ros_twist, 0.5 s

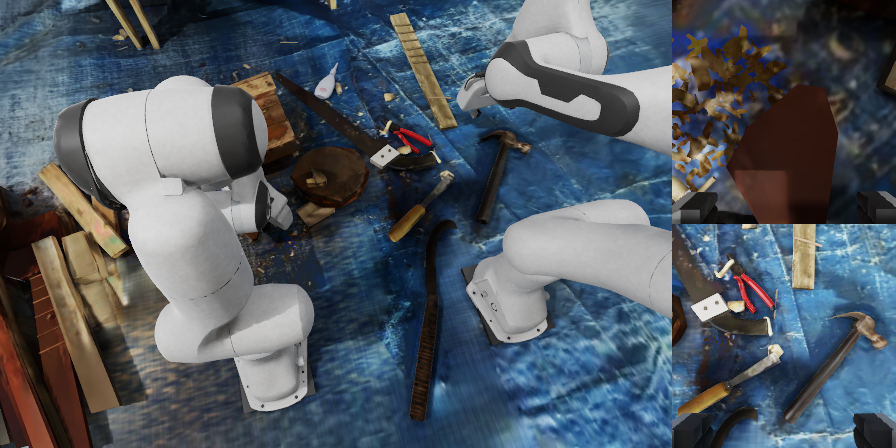R 330 -312 316, 1 -2 -100, 2 -100 2, 78. L 337 269 37, -1 0 -100, -69 -72 0, 78. Camera -132 171 970, 39 -9 -92, -25 -97 0

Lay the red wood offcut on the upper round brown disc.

right_twist: {linear: {x: 0.000, y: 0.000, z: 0.000}, angular: {x: 0.00, y: 0.00, z: 0.00}}
right_gripper: {position: 0.078}
left_twist: {linear: {x: 0.001, y: 0.000, z: -0.009}, angular: {x: 0.00, y: 0.00, z: 0.00}}
left_gripper: {position: 0.077}
